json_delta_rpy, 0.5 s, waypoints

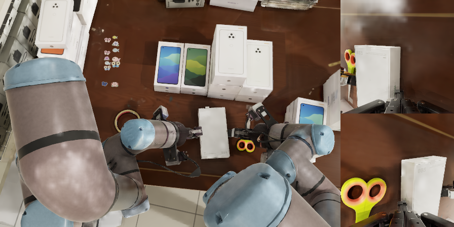R 320 -190 26, 19 60 -78, -12 80 59, 0. L 307 -75 22, 26 -54 -80, -11 81 -58, 0. Camera 63 -15 1015, 29 3 -96, 10 -99 0

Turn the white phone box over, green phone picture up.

{"right": {"position": {"x": -1.3, "y": 1.6, "z": 0.7}, "rotation": {"roll": 0.3, "pitch": 0.2, "yaw": -4.6}}, "left": {"position": {"x": 8.3, "y": -2.2, "z": 1.9}, "rotation": {"roll": -0.2, "pitch": -2.3, "yaw": -4.5}}}
